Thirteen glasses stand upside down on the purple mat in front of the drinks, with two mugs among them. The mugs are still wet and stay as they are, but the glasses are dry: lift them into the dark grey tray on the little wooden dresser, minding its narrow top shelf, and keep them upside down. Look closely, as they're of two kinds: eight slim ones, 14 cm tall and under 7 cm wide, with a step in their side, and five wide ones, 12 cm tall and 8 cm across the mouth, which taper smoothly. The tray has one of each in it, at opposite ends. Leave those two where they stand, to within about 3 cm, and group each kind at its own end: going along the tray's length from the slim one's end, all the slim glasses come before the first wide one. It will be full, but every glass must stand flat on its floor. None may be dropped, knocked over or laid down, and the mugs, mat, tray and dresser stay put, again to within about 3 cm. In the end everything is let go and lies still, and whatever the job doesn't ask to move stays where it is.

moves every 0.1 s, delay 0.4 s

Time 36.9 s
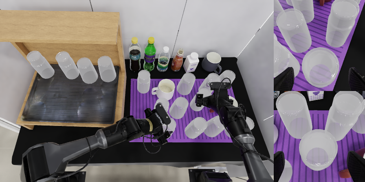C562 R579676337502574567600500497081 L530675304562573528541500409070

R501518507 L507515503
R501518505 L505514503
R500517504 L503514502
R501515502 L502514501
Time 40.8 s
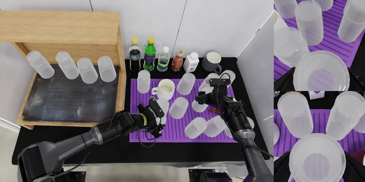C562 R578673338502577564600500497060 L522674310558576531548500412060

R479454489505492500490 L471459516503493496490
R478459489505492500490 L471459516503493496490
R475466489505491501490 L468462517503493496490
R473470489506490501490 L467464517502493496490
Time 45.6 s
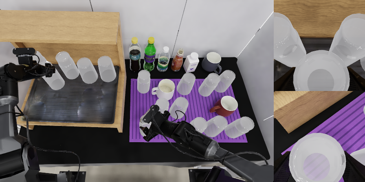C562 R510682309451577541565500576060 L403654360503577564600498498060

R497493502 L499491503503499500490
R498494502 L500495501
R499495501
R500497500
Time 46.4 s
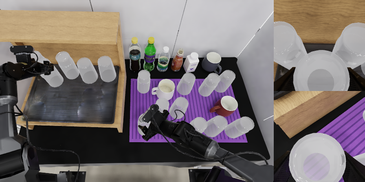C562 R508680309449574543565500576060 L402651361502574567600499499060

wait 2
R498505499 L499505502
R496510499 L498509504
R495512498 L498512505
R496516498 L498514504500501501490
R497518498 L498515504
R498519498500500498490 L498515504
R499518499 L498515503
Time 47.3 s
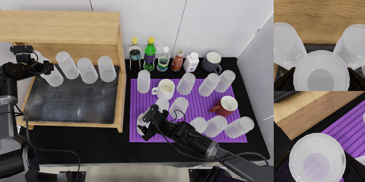C562 R507680309447573544565500576060 L402651362501573568600499499060

R500518499 L499515503
R500515499 L499513502
R500512499 L500510502
R501511499 L500509501
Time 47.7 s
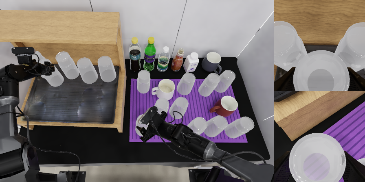C562 R506682309447572545565500576060 L401654362501572569600500499060

R501510499 L500508501
R501510499498499497490 L500508501
R501510499498499497490 L500508501
R501508499 L500507501
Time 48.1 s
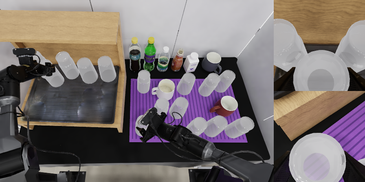C562 R506684309447572545565500576060 L401655363501572569600500499060

R501506499 L500504500
R501503499
hold
hold
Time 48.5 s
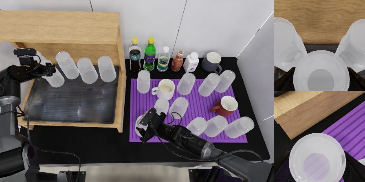C562 R506685309448573544564499577060 L401657363501573568600500499060

hold
R501501500500500500514 L500501500500500500514
R501501500500500500510 L500501500500500500511
R500500500500500500508 L500501500500500500508
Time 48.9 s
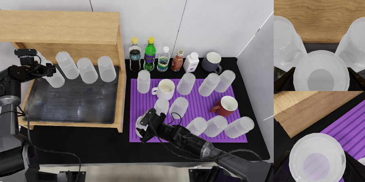C562 R506686308448573544564500577060 L401657363501573568600500498060

L501502498
L501503498
L501503498
R503496497 L501497493
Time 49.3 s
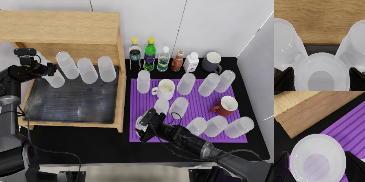C562 R506686308448573544564500577069 L401657364501572569600500499070

R506490495 L500491489
R510483492 L501484482
R513477490 L502479476499499500500
R517474489 L507478470
R521473488 L511480467499500499500
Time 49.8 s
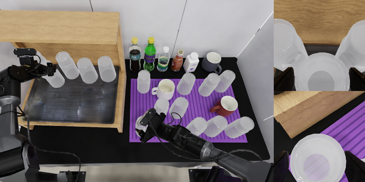C562 R506685308448573544564500577069 L401656363501572569600500499070

R525476494499503499500 L520490467498503499500
R530480500499506499500 L527499469496505499500
R531487511499510499500 L534505474496507499500
R530492517499511499500 L539508478497509499500
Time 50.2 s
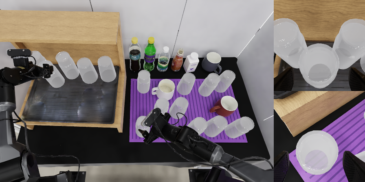C562 R510678305447573544564500577069 L402648356501571570600500499070

R528496523499512499500 L540510480497510499500
R528498525499512499500 L540511482497510500500
R527500526499513499500 L540510485498510500500
R526502526499513499500 L540510486499510500500
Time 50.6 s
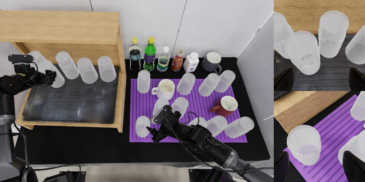C562 R519671307451573548570500572069 L411645347505572569600500493070

R527503526499513499500 L539510487500510500500
R528503526499513499500 L539509487500511500500
R529501525499513499500 L538508487500510501500
R529500524499513500500 L538508486500510501500
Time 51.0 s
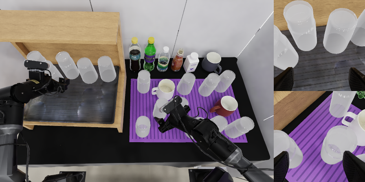C562 R527670315458573555579500561069 L425648341514573567598499480070

R531500523499513500500 L537508485500510501500
R532501521499513499500 L537508484500510500500
R532501521499513499500 L537508483500510500500
R532502520499513499500 L537508482500510500500
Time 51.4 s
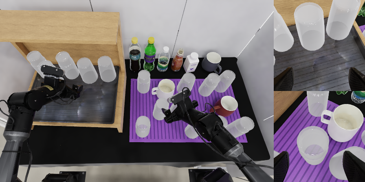C562 R537670323467573560588500548069 L438650336523573564595499467070

R533503521499512499500 L537508482500511501500
R533503521499512499500 L537509483500511501500
R533503521500512500500 L537510483501511500500
R532502521500512500500 L536511483501511500500
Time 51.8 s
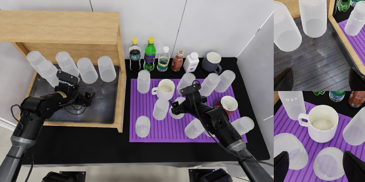C562 R547669330476573564594500535069 L451653330531573561590499456070

R532502521500511500500 L536511483501511500500
R532503521500511500500 L537511484500511500500
R533503521500511500500 L537512484500511500500
R533503521500511500500 L537515484500511501500
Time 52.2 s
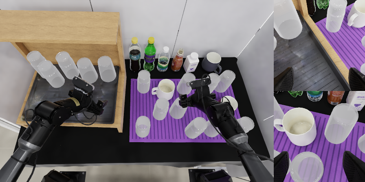C562 R558670337486573566598500521069 L464655324538573556583500444070

R533503520500510500500 L537518483500510501500
R533504520500510500500 L537519483500510501500
R534504520500510500500 L536521484500510501500
R534505520500510500500 L535523485499510501500
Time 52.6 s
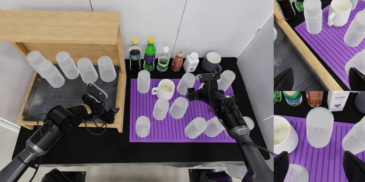C562 R568670343494573568600500508069 L476657318547572551574500433070

R531506518500509500500 L532525486499509501500
R527506516500507500500 L528523488500507501500
R523505513500506500500 L523521489500506501500
R515504509500504500500 L515514494500504501500
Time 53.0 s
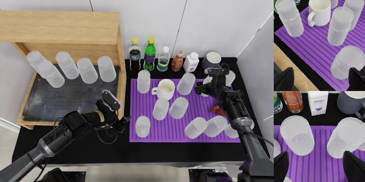C562 R579671350502573568600500497069 L488662312552572545565500424070

R512504508500503500500 L512513495500503501500
R511505508 L511513495500503501500
R511505508500503500500 L511513495500503501500
R510505507 L510512496
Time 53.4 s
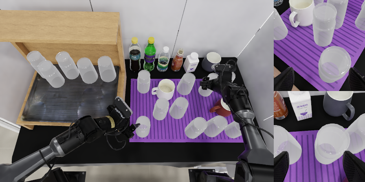C562 R587673354507573567599500489069 L497668308556573540559500419070

R509504506 L509511496500503501500
R509504506500502500500 L509511496
R509504506 L508511496500503501500
R508504506500502500500 L509511495
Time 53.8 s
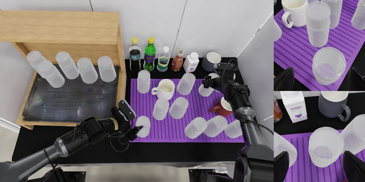C562 R590674356509573567599500487069 L500671307557573539556500417070

R506503504 L506509497
R504502503 L505508497
R503502502 L503507499
R503502502 L502506499
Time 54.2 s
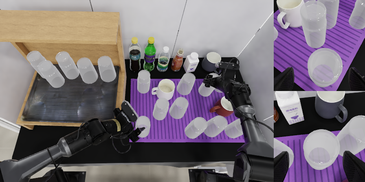C562 R592675358510573567599500485069 L502673306558573538555500416070

R503502502 L502506499
R503502502 L502506499
R502502502 L502505499
L501503499
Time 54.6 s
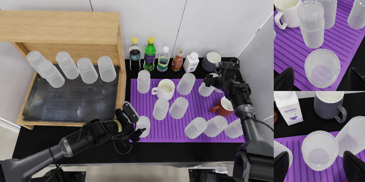C562 R592675358510573567599500485069 L503673306558572537554500416070

hold
hold
hold
hold
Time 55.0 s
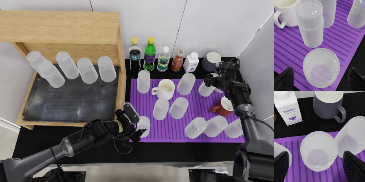C562 R593675359510574567599500485069 L503675305558573537554500416070

R502508504500500500511 L503509502500500500511
R503515507500501500511 L507516504500500500511
R503517508500501500505 L507517505500500500505
R502518506 L507514504
R501517504 L506511504
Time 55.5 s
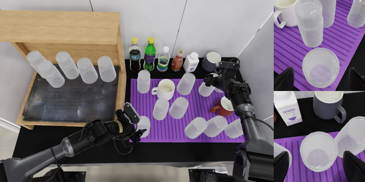C562 R593675359510573567599500484072 L503675305558573537554500416073

R501516503 L505509504
R500514502 L504508503
R500513501 L503508503
R500513501 L503507503
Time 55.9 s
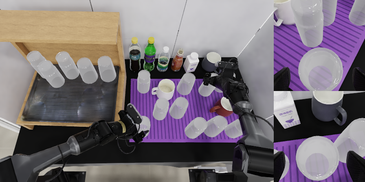C562 R594679362511573568599501483079 L505681307557573536554500416080

R500513501 L503507503
R500512501 L503506503
R500509499 L502504502
R499507497 L501502502
